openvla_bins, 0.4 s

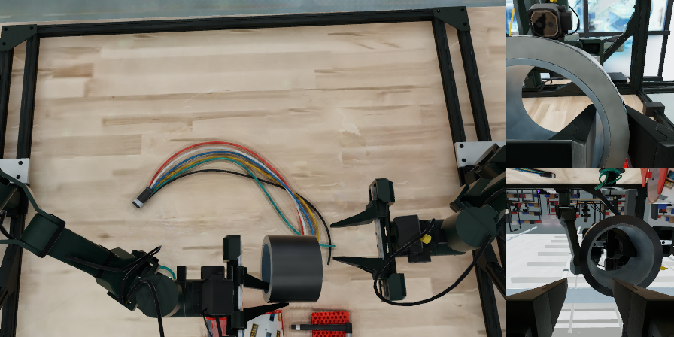R 136 116 786, -100 4 0, 4 96 -28, 47. L 43 198 768, 100 0 3, 1 96 -27, 17. Camera 953, 0 -29 -96

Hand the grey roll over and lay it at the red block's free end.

128 128 128 128 128 128 148 132 129 125 127 141 123 0
